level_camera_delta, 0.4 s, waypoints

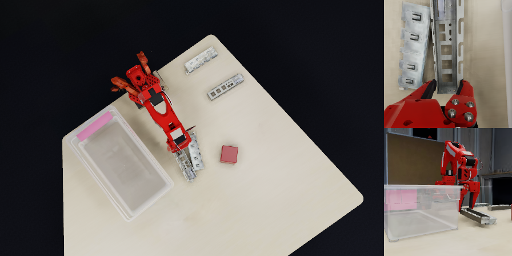R -49 1402 197, -2 100 3, -90 0 -43, 30. Camera 1436, 0 98 18, 100 0 0

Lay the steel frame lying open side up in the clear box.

R503489496498500499479
